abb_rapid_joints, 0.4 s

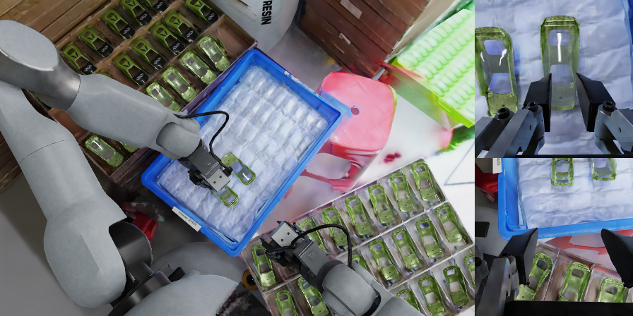R joints 24 51 -91 124 65 -28 0, 251 69 224, -2 59 -81, 100 3 0, 60. L joints -64 -18 145 -122 -29 13 23, 241 264 141, 3 -33 -94, -100 -2 -2, 24. Camera 150 85 1244, 16 17 -97, 73 -69 0
T_ROB_R: MoveAbsJ [24.5,51.2,-91.4,124.5,65.4,-28.3,-0.4], vmax, fine, tool0;
T_ROB_R: g_MoveTo 59.5;
T_ROB_L: MoveAbsJ [-63.6,-17.9,145.1,-122.0,-29.4,12.5,22.7], vmax, fine, tool0;
T_ROB_L: g_MoveTo 23.9;

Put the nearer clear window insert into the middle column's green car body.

T_ROB_R: g_MoveTo 61.2;
T_ROB_L: MoveAbsJ [-48.9,-24.8,135.3,-117.6,-34.8,11.8,17.9], vmax, fine, tool0;
T_ROB_L: g_MoveTo 13.4;
